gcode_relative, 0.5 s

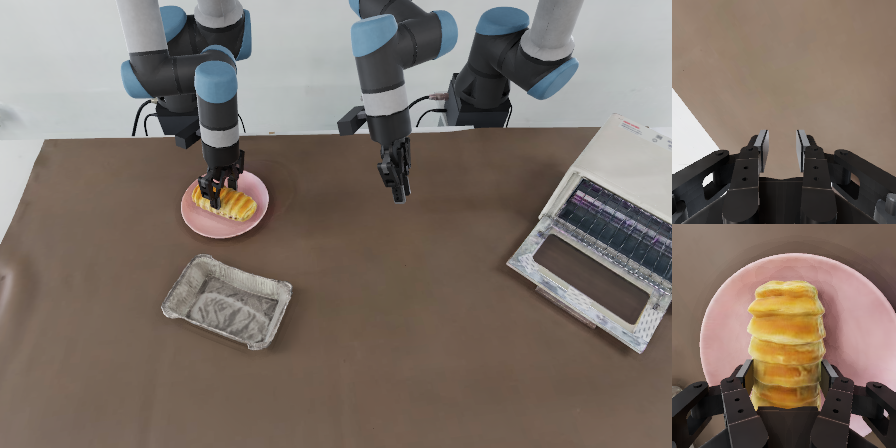R 385 -258 51, 20 -10 -97, -86 45 -23, 56. L 499 113 203, 47 22 -86, -84 40 -36, 26. Camera 1055 -31 905, -57 2 -82, 3 100 1

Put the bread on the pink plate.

T1 G91 G1 X-0.3 Y0.3 Z-1.7 A0.5 B0.3 C0.5 S74.2
T2 G91 G1 X0.0 Y0.0 Z0.0 A0.0 B0.0 C0.0 S26.1
